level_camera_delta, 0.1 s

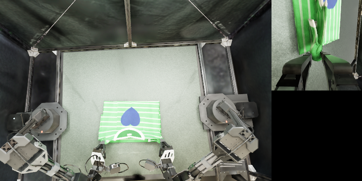R 135 941 -67, -17 64 74, 4 -75 66, 16. L -168 944 -75, 19 65 73, 3 -75 66, 10. Camera 996, 0 98 21, 100 0 0

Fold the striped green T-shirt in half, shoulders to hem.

R501513496503499499484 L500513493502501501490
